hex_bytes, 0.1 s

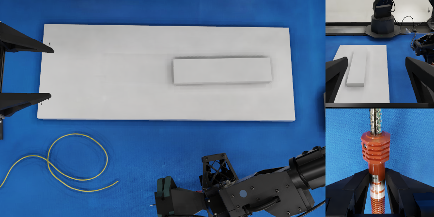R 122 730 -32, 2 100 1, -17 0 99, 14. L -174 504 157, 100 1 -1, -1 1 -100, 65. Camera 771, 2 98 20, 100 -2 0

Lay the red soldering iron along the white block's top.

7D888E780802805811FFF800800800800800800000
